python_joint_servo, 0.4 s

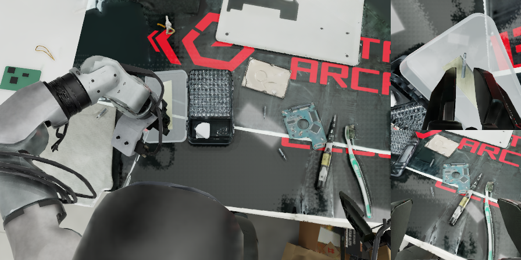R joints 10 -36 -66 -48 16 73 84, 173 -268 169, 73 38 -57, 41 -91 -7, 82. L joints -86 54 -80 11 48 -63 -36, 262 93 22, 2 -19 -98, 42 89 -17, 17. Camera 106 -5 692, 22 4 -98, 17 -99 0
right.servo_j([0.176, -0.628, -1.155, -0.846, 0.279, 1.268, 1.472])
right.gripper.move(0.082)
left.servo_j([-1.493, 0.951, -1.399, 0.195, 0.836, -1.094, -0.624])
left.gripper.move(0.017)

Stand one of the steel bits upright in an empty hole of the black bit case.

left.servo_j([-1.482, 0.960, -1.401, 0.175, 0.846, -1.084, -0.622])
left.gripper.move(0.000)
